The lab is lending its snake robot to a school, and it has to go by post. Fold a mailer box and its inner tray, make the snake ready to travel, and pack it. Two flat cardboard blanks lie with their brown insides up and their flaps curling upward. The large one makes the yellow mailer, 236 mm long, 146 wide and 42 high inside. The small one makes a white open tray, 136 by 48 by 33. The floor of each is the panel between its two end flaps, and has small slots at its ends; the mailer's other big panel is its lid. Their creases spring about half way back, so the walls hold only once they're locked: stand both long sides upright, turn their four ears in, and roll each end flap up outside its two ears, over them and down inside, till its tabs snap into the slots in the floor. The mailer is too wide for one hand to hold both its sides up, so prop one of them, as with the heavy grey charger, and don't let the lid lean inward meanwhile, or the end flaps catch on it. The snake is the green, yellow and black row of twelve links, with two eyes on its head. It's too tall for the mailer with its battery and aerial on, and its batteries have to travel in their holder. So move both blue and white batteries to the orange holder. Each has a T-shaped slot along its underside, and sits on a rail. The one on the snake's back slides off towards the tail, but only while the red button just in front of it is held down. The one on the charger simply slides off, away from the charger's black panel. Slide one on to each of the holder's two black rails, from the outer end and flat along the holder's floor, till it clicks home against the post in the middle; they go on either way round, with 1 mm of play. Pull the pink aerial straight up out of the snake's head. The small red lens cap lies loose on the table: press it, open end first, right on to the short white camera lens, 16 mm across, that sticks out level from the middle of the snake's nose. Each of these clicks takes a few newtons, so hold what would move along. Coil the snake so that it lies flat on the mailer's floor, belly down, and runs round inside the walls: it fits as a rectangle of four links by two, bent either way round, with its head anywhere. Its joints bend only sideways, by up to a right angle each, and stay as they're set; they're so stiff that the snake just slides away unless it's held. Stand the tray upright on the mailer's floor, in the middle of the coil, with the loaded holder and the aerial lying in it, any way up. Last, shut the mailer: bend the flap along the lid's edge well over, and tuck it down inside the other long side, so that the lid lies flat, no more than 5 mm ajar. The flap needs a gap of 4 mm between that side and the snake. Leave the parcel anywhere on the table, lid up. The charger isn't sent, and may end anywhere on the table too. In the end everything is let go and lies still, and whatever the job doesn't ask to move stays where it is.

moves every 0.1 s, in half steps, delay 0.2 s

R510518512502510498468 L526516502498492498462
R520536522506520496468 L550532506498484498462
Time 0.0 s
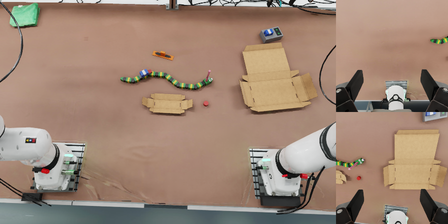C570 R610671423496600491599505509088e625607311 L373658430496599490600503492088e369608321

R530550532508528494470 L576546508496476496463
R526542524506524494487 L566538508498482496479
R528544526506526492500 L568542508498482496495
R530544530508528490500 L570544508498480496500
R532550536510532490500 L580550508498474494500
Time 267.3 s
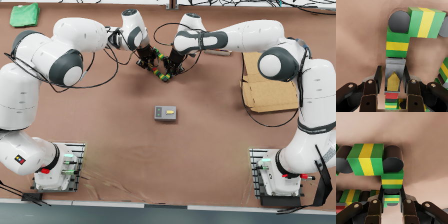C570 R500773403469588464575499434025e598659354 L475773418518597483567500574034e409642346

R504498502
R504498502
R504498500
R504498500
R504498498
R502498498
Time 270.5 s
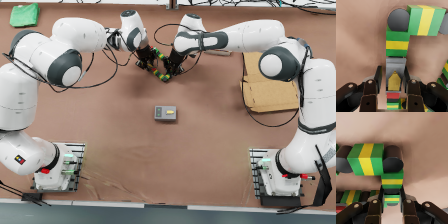C570 R500773403468588465573499432025e599657354 L474773418519597484568499574034e409641345

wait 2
R500500500500500500525 L498500500498502502466
R500500500500500500525 L498500500498502502466
R500500500500500500525 L500500502500500502466
R502502500500500500516 L500502502500500500475
R504482496 L500502502500500500475
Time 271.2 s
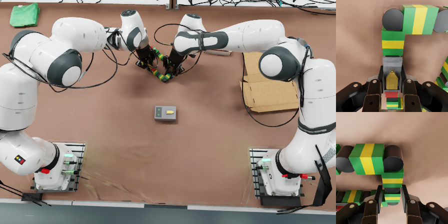C570 R499772403468588465573500432040e599657354 L474773417518597483568500573025e409641345

R504462494 L500502502500500500475
R512454492500496498500
R520452488498492498500
R548462476500480500500
R570472468500468502500
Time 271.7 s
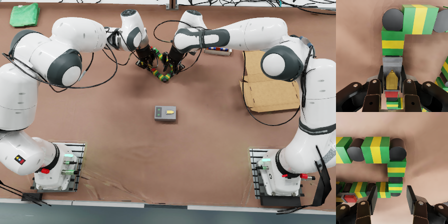C570 R499765404467588466573501432050e600653353 L474773417518597483568500573025e409641345

R590482459500458504500
R600488457502454504500
R582492464502462502500
R584494464504460502500 L500492502
R588494461506456500500 L498482504
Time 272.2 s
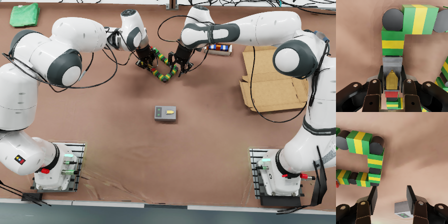C570 R512761399471587460586505449050e607646352 L473773417518597483568500573025e409641345

R574496468506462500500 L498480504
R580494470506460500500 L490480506500488500490
R588492467506456500500 L482482508500478498490
R576492474506462500500e522466482 L482482506502480498490
R582492472506460500500e524462478 L472482508502472496490
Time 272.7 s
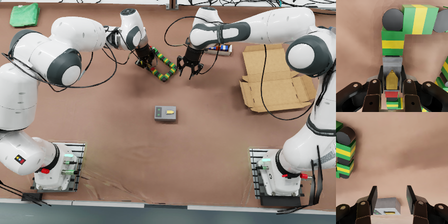C570 R523760394477587457594509468050e613640350 L472772418517597483566501575025e409641345

R588490469508456502500 L462482508502464496490
R576492476506462500500 L466482500502466494490
R582490474506460500500 L460482498502462494490
R588490473508456500500 L456480496502458494490
R574492478506462500500 L464480494502464494490
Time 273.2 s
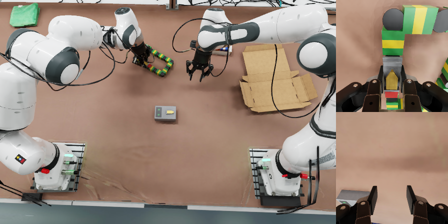C570 R538758388485588455599513493050e618633346 L466773423519597487551502586025e407640345

R580490476506460500500 L458480494502462496490
R586488473508456502500 L456478496502458494490
R574488478506462502500 L462478496504464494490
R580486478508460502500 L458478496504464494490
R586486477508456502500 L454478498504460496490
